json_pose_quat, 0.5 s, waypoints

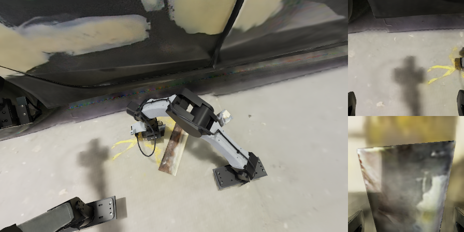R 310 11 17, 0 -1 -100, 100 2 0, 85. L 280 351 425, 48 -1 -88, 0 -100 1, 98. Camera -24 -20 822, 44 -11 -89, -25 -97 0
{"right": {"position": [0.310, 0.011, 0.017], "rotation": [0.004, 0.702, 0.712, -0.003], "gripper": 0.085}, "left": {"position": [0.280, 0.351, 0.425], "rotation": [0.005, 0.969, 0.001, 0.249], "gripper": 0.098}}

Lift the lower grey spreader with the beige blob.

{"right": {"position": [0.309, -0.007, 0.053], "rotation": [0.017, 0.748, 0.663, 0.021], "gripper": 0.086}}
